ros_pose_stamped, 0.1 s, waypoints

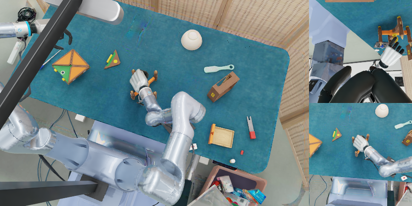R 422 9 80, 15 -7 -99, 43 90 0, 15, tips -19 92 112, -40 105 142, -39 76 93, -50 75 74, -64 75 60. L 396 352 279, -36 -67 -64, 88 -47 -1, 28, tips 11 94 121, 34 115 148, 30 72 85, 43 78 70, 57 75 56. Camera 7 -193 1224, 28 10 -95, 34 -94 0
right_pose: {position: {x: 0.4218, y: 0.0091, z: 0.0804}, orientation: {x: 0.221, y: 0.972, z: -0.020, w: 0.081}}
right_gripper: {position: 0.0146}
right_thumb: {thumb_x: -0.0189, thumb_y: 0.0922, thumb_z: 0.1119}
right_index: {index_x: -0.0401, index_y: 0.1053, index_z: 0.1421}
right_middle: {middle_x: -0.0390, middle_y: 0.0758, middle_z: 0.0925}
right_ring: {ring_x: -0.0504, ring_y: 0.0753, ring_z: 0.0737}
right_little: {little_x: -0.0641, little_y: 0.0749, little_z: 0.0596}
left_pose: {position: {x: 0.3963, y: 0.3525, z: 0.2792}, orientation: {x: 0.776, y: 0.467, z: -0.364, w: 0.215}}
left_gripper: {position: 0.0282}
left_thumb: {thumb_x: 0.0111, thumb_y: 0.0940, thumb_z: 0.1209}
left_index: {index_x: 0.0339, index_y: 0.1148, index_z: 0.1484}
left_middle: {middle_x: 0.0297, middle_y: 0.0716, middle_z: 0.0852}
left_ring: {ring_x: 0.0426, ring_y: 0.0785, ring_z: 0.0698}
left_little: {little_x: 0.0565, little_y: 0.0749, little_z: 0.0563}

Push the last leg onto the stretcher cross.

right_pose: {position: {x: 0.4224, y: 0.0081, z: 0.0781}, orientation: {x: 0.219, y: 0.972, z: -0.021, w: 0.086}}
right_gripper: {position: 0.0000}
right_thumb: {thumb_x: -0.0190, thumb_y: 0.0921, thumb_z: 0.1122}
right_index: {index_x: -0.0401, index_y: 0.1049, index_z: 0.1419}
left_pose: {position: {x: 0.3967, y: 0.3530, z: 0.2794}, orientation: {x: 0.777, y: 0.467, z: -0.364, w: 0.215}}
left_gripper: {position: 0.0339}
left_thumb: {thumb_x: 0.0108, thumb_y: 0.0945, thumb_z: 0.1199}
left_index: {index_x: 0.0339, index_y: 0.1136, index_z: 0.1481}
left_ring: {ring_x: 0.0425, ring_y: 0.0785, ring_z: 0.0697}
